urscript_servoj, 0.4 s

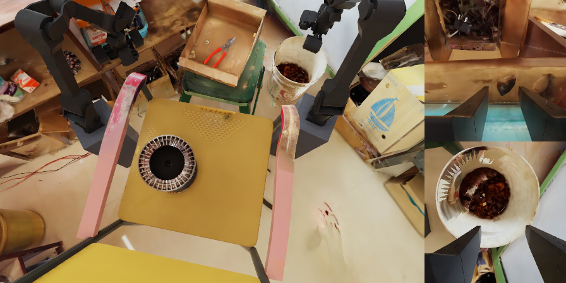R joints -68 112 59 -28 0 -70, 347 -444 34, 16 -2 -99, 88 -45 15, 45. L joints 37 109 49 -23 -20 127, 309 338 23, 23 27 -93, -54 83 11, 30. Camera -294 -11 903, 25 -1 -97, -3 -100 0
servoj([-1.1931, 1.9464, 1.0229, -0.4893, 0.0020, -1.2289]) # right
rq_move(121) # right
servoj([0.6468, 1.9111, 0.8592, -0.4007, -0.3449, 2.2152]) # left
rq_move(166) # left

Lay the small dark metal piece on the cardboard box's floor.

rq_move(122) # right
servoj([0.6549, 1.9338, 0.8545, -0.3702, -0.3412, 2.2257]) # left
